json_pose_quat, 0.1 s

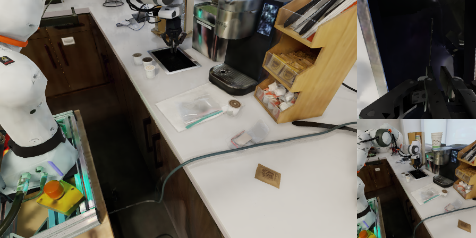R 613 365 42, -1 0 -100, 99 -16 -1, 14. Camera 170 -541 483, 34 66 -67, 89 -46 0
{"arm": {"position": [0.613, 0.365, 0.042], "rotation": [0.002, -0.760, -0.650, 0.002], "gripper": 0.014}}

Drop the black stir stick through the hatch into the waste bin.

{"arm": {"gripper": 0.055}}
